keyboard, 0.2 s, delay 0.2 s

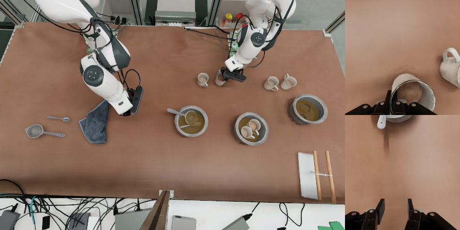R -200 827 326, 16 98 7, -22 10 -97, 42. L 346 973 577, -13 99 -2, -95 -12 30, 7. Camera 1037, 0 95 32, 100 0 0

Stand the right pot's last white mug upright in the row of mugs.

R> d52 f4 w7 i1 e1 l1 L> z23
